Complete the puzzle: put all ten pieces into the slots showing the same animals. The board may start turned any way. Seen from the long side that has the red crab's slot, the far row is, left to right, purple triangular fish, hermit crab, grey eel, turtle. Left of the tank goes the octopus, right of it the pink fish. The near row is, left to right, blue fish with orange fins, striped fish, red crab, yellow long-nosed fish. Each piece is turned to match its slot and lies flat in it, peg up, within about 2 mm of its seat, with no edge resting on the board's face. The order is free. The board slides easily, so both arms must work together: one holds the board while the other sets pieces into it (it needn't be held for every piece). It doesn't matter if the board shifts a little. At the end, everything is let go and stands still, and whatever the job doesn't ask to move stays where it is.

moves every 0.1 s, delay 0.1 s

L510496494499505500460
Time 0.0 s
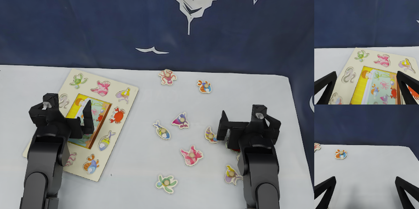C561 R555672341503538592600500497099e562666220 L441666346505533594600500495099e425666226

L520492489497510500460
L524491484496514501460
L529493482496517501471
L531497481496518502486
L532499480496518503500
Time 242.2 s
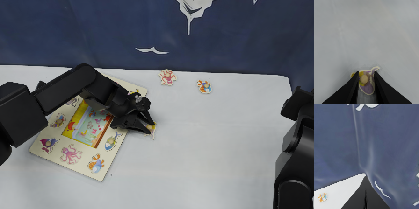C561 R577616330544526586589501455000e571663241 L494683333572563472464499407024e409619306

L490483505
L482486510
L480487515
L484488513503499501500
L486490512
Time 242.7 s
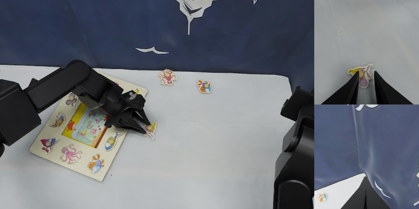C561 R577616330544526586589501455000e571663241 L491680332572563470463497407024e407617306

L487491510
L487491511
L488491511e493486503
L488491511e493485504
L488492509
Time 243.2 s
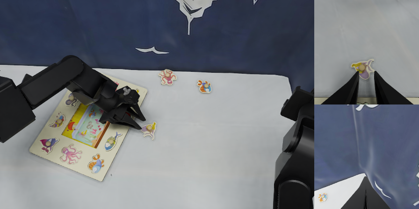C561 R577616330544526586589501455000e571663241 L487677335572563470463498407024e405615306

L492494506
L495495504
L496495504
L496495504
L496495504
L496495504
L496496504
L498497503
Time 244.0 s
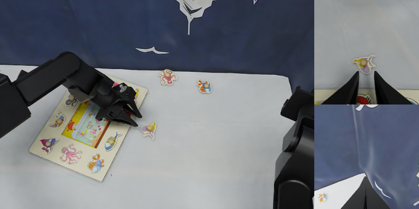C561 R577616330544526586589501455000e571663241 L485676336572564472464499407024e404612306

L500498501
hold
hold
hold
hold
R489504498498496501535 L491494507500497500475
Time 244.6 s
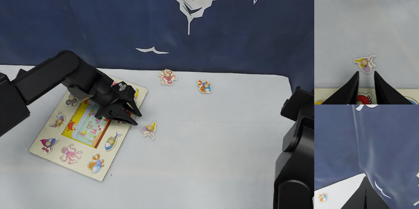C561 R577616330544526586589501455000e571663241 L485675336572564472464500407025e403612306

R477508495496492501535 L483487512500494500475
R469514493496489502526 L473488520501490501489
R467521492494487503506 L469494523501488501500
R468524492493488502500 L472497523501488500500
R469521493495489501500 L471499525500487500500
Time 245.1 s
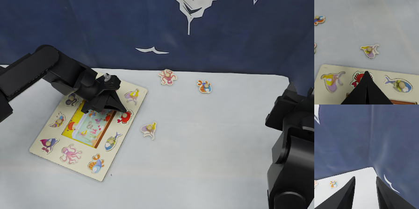C561 R565621328529532590595499469034e570664236 L474673343574565482477499403000e396609304

R467524493494488502500 L468500525500487500500
R466525492494488503500 L465502527501487501500
R477516494496492502500 L477501519500491500500
R477518494495492501500 L477502519500491501500
R471520494495490501500 L474503522501489501500
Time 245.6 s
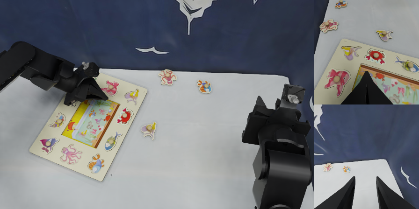C561 R554629326515538591599499484034e569664231 L463673352575566493492498400000e392607302

R466527492493489501500e491503484 L466503527501486500500
R477521495495493502500e491503488 L474502519500490500500
R477522496495493502500 L476507516500491501500
R472526495494490500500 L476510517501491500500
R466532493492489500500 L470514519500490501500
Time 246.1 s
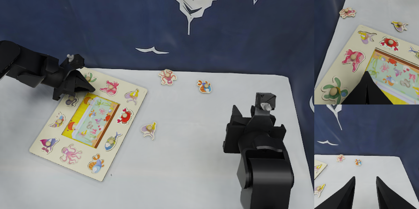C561 R540637324499543590600499502034e568665227 L451676361575566506508500400000e390607301

R479524495493494501500 L479510513499493501500
R478523496494493501500 L490510506500496501500
R472525495494490500500 L499510502
R466533493492489499500 L499514499
R479524495494493500500 L500512500
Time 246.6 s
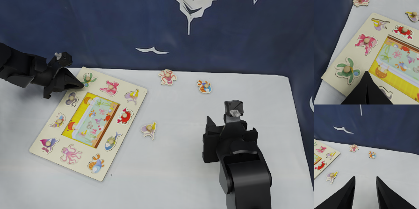C561 R528646323487550586599499516034e567665225 L444679365575565512515501401000e391607301

R478524495494493500500 L500513499
R472526494494491499500 L500514498
R466533493492489499500 L498517497
R477524495494493500500 L499514497
R478523496494493500500 L501511497
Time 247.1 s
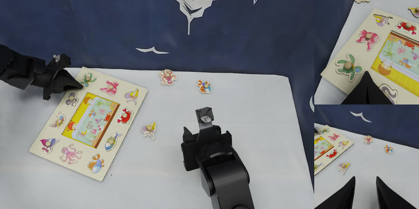C561 R517656322477556579596498529034e567665226 L442682365574566512515501401000e392607302

R472525496494490499500 L503508497
R467530496493488498500 L503508497
R478519499495493499500 L503508497
R480519503496496500500 L503508496
R477521504497495500500 L503507496
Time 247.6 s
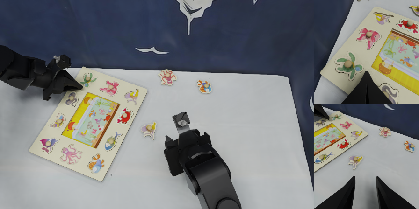C561 R507664321468561572591499542034e566665229 L443683365574566512515501401000e393607302

R476525504496495499500 L501505497
R481521502497496499500 L501502499
R486517505498498500500
R489514507
R491512507
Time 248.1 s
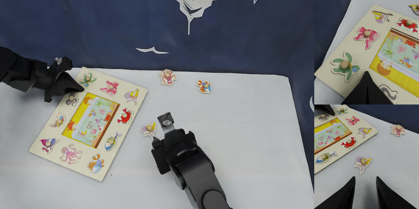C561 R500672325465563569589499546034e563666232 L443684364574566512515500401000e393608302

R492510505
R493508503
R493508503
R492507504
R492508504
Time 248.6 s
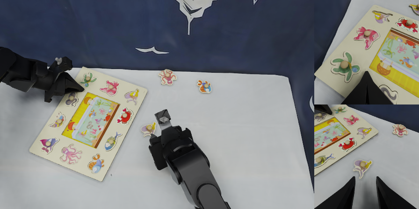C561 R499674327465563569589499546034e562666234 L443684364574566512515500401000e393608302

R493508503
R494506501
R495505499
R495503499
R495503499
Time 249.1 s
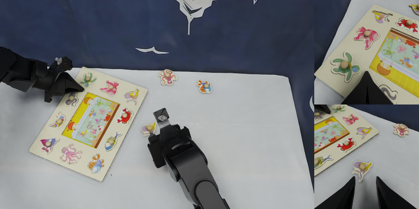C561 R498676328465564569589499546034e561666235 L443684364574566512515500401000e393608302

R495503499
R495503499
R496502499
R498501500
hold
hold
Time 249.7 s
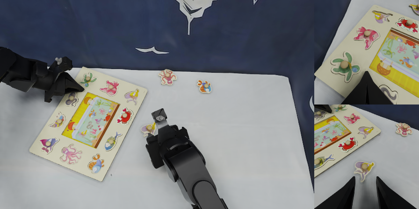C561 R497676328464564568589500546034e560666236 L443684364574566512515500401000e393608302

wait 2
R495506507
R491510512
R491512514
R495508507
R498508505
R497507506
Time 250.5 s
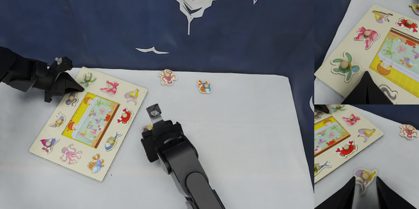C561 R494680333464564568589500546034e557667239 L443684364574566512515500401000e393608302

R496507507
R496506506
R497507504
R498507503
R499506502
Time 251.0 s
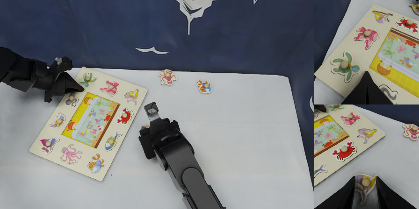C561 R492683336464564568589500546034e556667241 L443684364574566512515500401000e393608302

R500504501
R500504500
R500502500
hold
R501501500499500500466
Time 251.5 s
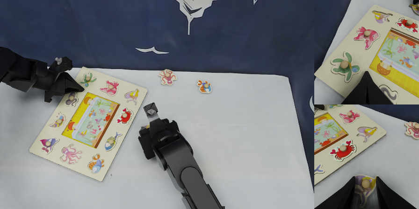C561 R492684336464564568589500546034e556667242 L443684364574566512515500401000e393608302

R500500500500500500466
R500500501500500500481
R501501500499500500489
R501500500500500500489
R501500500500500500489
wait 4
R501492500
R501484500
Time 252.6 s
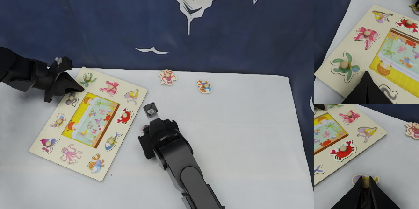C561 R492684336465565567588500547011e556666243 L443684364574566512515500401000e393608302

R501474506500500499490
R501465513500499497490
R500466527499499495490
R498473535498499493490
R498484529498500494490
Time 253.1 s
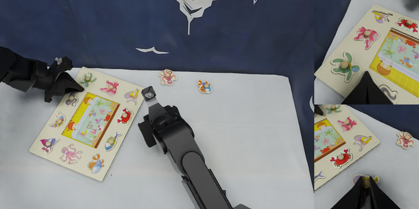C561 R493673344470572563587494549011e554664253 L443684364574566512515500401000e393608302

R495499526497501494490
R492510523495501493490
R492508520496500495490e494489528
R488506514e497491521
R489511508
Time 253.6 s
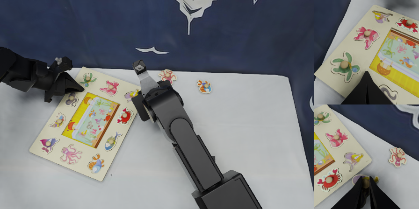C561 R491672354476576560587490548011e551660267 L443684364574566512515500401000e393608302

R492514505
R490510504
R489504505
R491504504
R494504503e501495509
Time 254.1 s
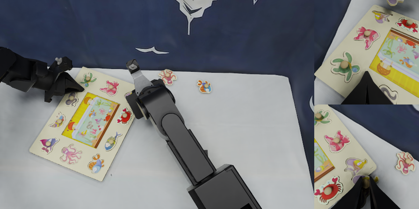C561 R487677357476577559587490549011e549658271 L443684364574566512515500401000e393608302

R494504502e503494510
R495503503
R499506504
R499507503
R500504501
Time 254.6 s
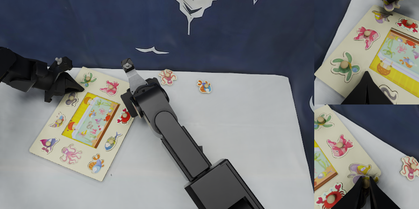C561 R484678359476577559587490549011e548656274 L443684364574566512515500401000e393608302

hold
hold
hold
R498501502
R496503503
R494504504
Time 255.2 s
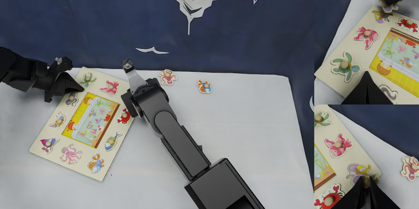C561 R484679360477577559587489549011e548656275 L443684364574566512515500401000e393608302

R491504502
R489503502499499500490e497494510
R491503502e500493511
R497501502
R502503500
